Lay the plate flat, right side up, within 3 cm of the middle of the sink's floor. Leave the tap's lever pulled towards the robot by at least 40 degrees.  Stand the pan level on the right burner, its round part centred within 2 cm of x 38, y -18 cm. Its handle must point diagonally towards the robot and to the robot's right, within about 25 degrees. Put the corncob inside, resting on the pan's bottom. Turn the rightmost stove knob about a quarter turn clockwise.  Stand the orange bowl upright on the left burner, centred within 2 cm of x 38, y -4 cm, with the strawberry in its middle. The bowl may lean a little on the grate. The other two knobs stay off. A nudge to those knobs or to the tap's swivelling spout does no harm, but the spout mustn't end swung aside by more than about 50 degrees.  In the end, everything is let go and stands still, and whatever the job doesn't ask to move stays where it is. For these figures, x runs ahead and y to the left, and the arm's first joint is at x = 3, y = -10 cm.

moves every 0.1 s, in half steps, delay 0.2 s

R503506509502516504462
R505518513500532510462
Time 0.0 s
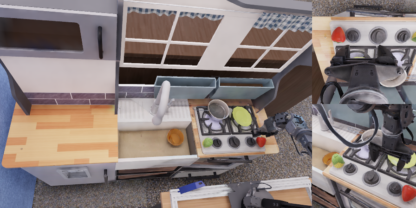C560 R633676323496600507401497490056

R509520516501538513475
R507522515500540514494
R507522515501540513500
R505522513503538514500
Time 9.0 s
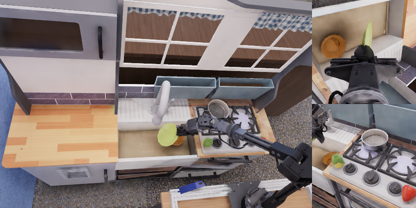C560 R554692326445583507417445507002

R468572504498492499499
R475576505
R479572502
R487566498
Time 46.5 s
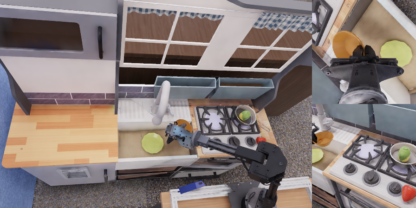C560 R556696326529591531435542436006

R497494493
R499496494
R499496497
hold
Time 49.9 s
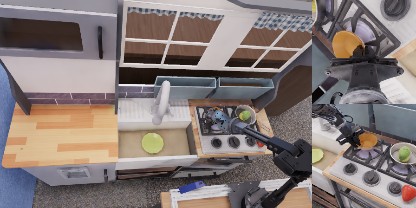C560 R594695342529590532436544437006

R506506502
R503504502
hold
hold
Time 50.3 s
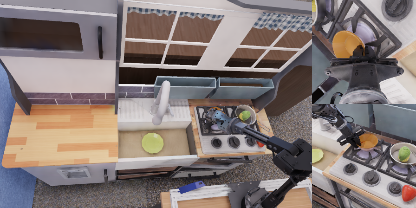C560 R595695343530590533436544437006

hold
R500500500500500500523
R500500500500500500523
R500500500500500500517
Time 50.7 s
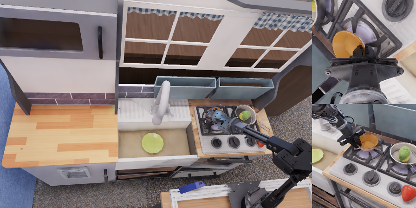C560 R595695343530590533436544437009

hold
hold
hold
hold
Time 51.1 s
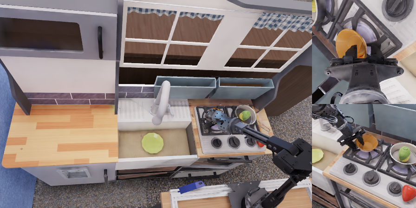C560 R595695343530590533436544437028

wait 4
R483456486
R464412470502498501500
R501432474499510509522
R535472481499518516522
R555498484495522514513
R566498482493526514500
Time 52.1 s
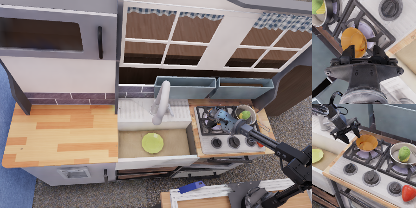C560 R594686339529590532434543439042

R565494484495526518500
R552494488498522513500
R555496487496524512500
R560498483494526515500
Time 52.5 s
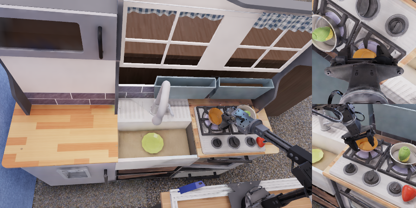C560 R608686337527594523421535450050

R552496485495522514500
R555496484495524514500
R559496482494526515500
R553496483494524513500
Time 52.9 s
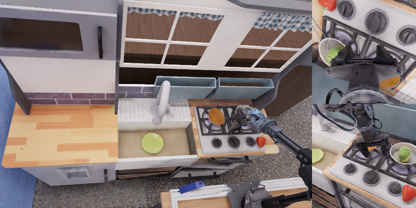C560 R619687334523596515412527461050

R555492487495524514500
R561492489497526518500
R553490490498524513500
R550498488496524512500
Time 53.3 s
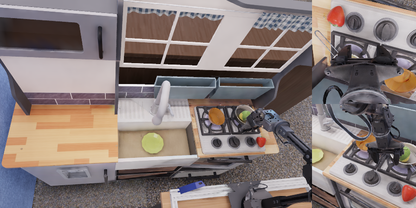C560 R630687332516598509405518474050

R548504487495522514500
R548506487494522513500
R527504492496514509500
R515510496496510509500
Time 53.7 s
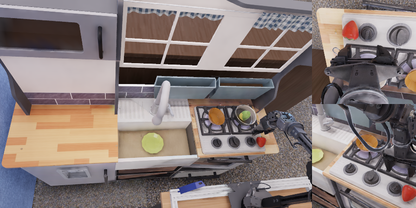C560 R642687329510599505401511489050

R515514496496510509500
R518514495497512508500
R513510495500510507500
R508508498500508507500
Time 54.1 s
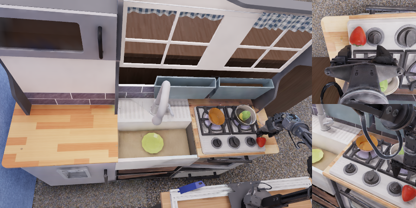C560 R647689328506600502400506496050

R508508498500506507500
R508510498500506507500
R510508500501506506500
R506506502501506506500
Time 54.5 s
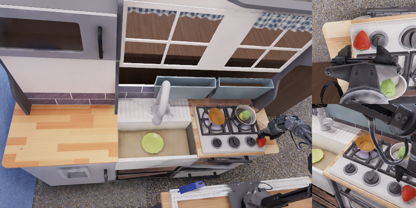C560 R649691326503600500400503501050

R502502504
R499500504
R497498505
R495498504
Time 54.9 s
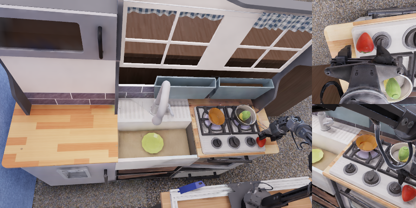C560 R651692326502600499400502504050

R495498504
R497500505
R498498503
hold
hold
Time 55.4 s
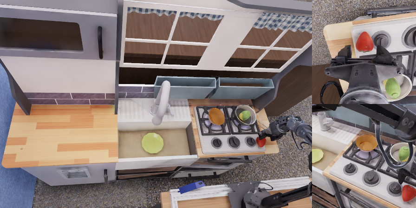C560 R651692326501600500400501505050

hold
R498522496
R496546492497500501500
R496546492
R496538492
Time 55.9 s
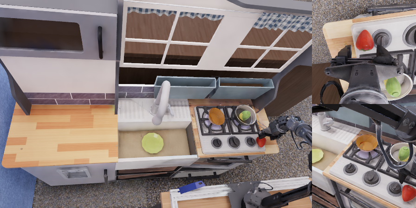C560 R651694328501600502400501505050

R499518497497500501460
R498508496497500501460
R498502499500500500463
R498502499500500500464
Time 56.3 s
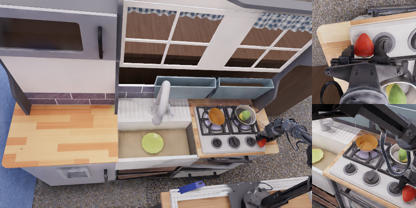C560 R651699327501600500400501505038

R498502496500500500464
R499502497500500500464
R500452500
R501402503
R501422503
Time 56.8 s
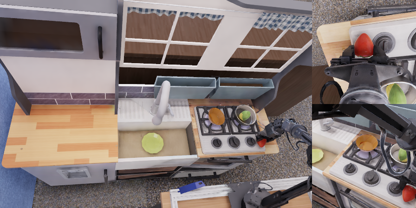C560 R650699326500600499400500505037

R505462511509500494490
R502490501
R500496500
R502496501
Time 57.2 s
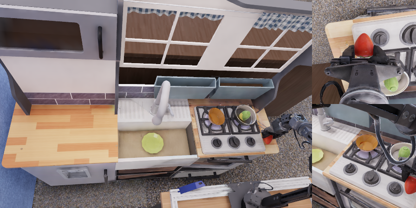C560 R651688327501600500400501505037

R503494499
R501496498
hold
R475490512500498500490
R447482524500496500490
R432482528500492500490
R451486522503492499490
R452494520500494500490
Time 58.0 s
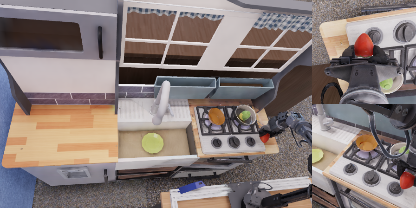C560 R645687329500600500400500505037

R441498525497496501490
R429502529497490501490
R427504528497490501490
R429506526496492499490
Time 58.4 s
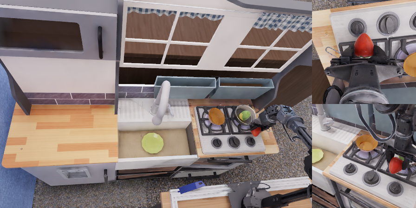C560 R634685334501600502400500502037

R430504527497492501490
R429504529497492501490
R429504529498492499490
R429504526498492499490
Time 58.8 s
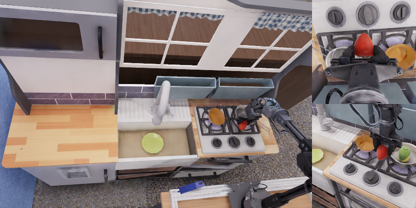C560 R621684340500600502400500498037

R429506526496492499490
R431508525496492499490
R438510523498494499490
R456508514
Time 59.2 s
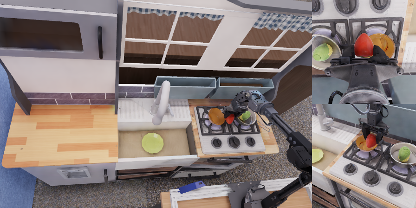C560 R607684346500600501400500494037

R478522504
R490534500
R494536498
R494532501
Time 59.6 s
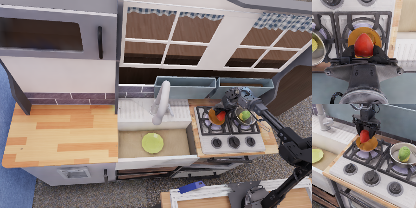C560 R600686348500600501400500492037

R496526499
R497524498
R497522498
R498522496
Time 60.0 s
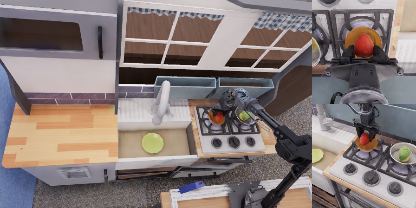C560 R600690349500600501400500492037

R498522496
R499522497
R498516499
R497510498
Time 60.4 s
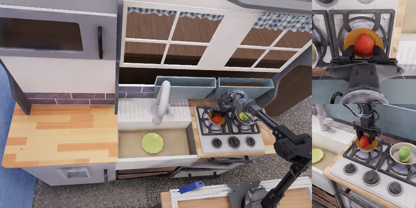C560 R600692349500600501400500492037

R498508499
R498508499
R498508499
R499506497
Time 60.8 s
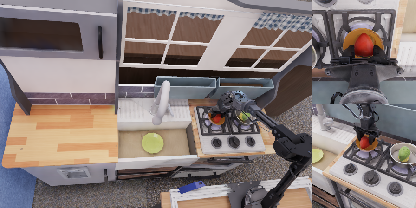C560 R600693349500600501400500492037

hold
hold
hold
R500500500500498500514
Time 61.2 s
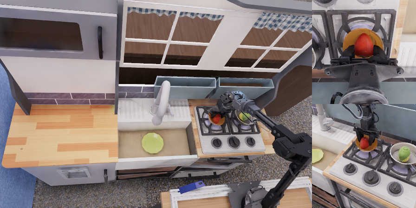C560 R600694349500600501400500492037

R500500500500498500508
R500500500500500500506
hold
hold
hold
